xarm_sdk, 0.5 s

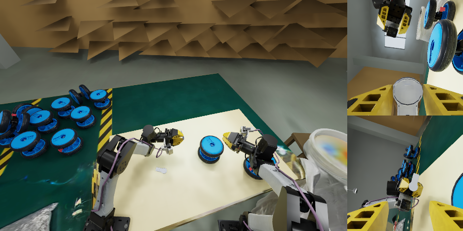R 355 -240 242, 57 82 -6, 23 -23 -95, 44. L 387 -20 178, 0 -100 8, -14 -7 -99, 31. Camera -71 19 842, 68 1 -73, 3 -100 2
right.set_servo_cartesian([355.3, -240.3, 242.2, -93.7, -18.5, -33.5])
right.set_gripper_position(393)
left.set_servo_cartesian([386.6, -20.3, 178.1, -85.6, -8.0, 179.2])
left.set_gripper_position(282)

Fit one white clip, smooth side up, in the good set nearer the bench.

right.set_servo_cartesian([419.8, -120.9, 249.7, -99.2, -29.2, -10.1])
right.set_gripper_position(383)
left.set_servo_cartesian([387.3, -54.1, 214.7, -82.9, 30.8, 170.8])
left.set_gripper_position(250)
